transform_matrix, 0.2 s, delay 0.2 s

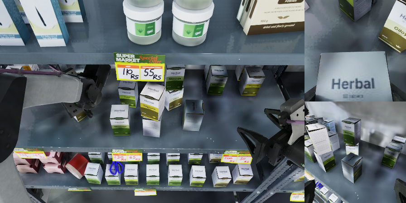R 227 -207 222, 80 56 -22, 57 -82 0, 90. L 402 292 83, 50 50 -71, 70 -72 -1, 54. Camera -82 34 672, 63 1 -77, 1 -100 0
right matrix: 0.181 0.571 0.801 0.227 0.126 -0.821 0.557 -0.207 0.975 0.000 -0.221 0.222; gripper: 0.090
left matrix: 0.513 0.698 0.499 0.402 0.492 -0.716 0.496 0.292 0.703 -0.009 -0.711 0.083; gripper: 0.054

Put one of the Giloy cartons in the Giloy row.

left matrix: 0.483 0.717 0.503 0.387 0.487 -0.697 0.526 0.298 0.728 -0.009 -0.686 0.103; gripper: 0.044
